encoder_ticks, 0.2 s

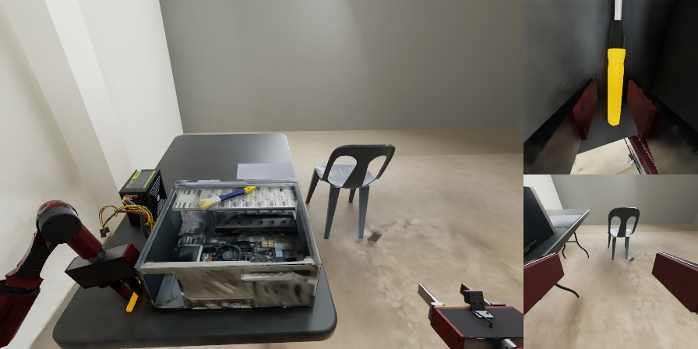R joints 80 -71 -72 -135 26 58 1, 427 -415 110, 94 1 -35, 1 -100 -1, 92. L joints -114 -77 110 -115 -42 121 -44, 485 352 21, 1 -29 -96, 3 -96 29, 32. Torso joints 463. Base. Camera 87 1 643, 85 0 -53, 0 -100 0
2953,1238,1228,510,2341,2708,2062,92,750,1168,3304,735,1565,3424,1545,32,463,0,0,2048

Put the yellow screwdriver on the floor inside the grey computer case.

2953,1238,1228,510,2341,2708,2062,92,751,1167,3305,737,1567,3421,1546,31,463,0,0,2048
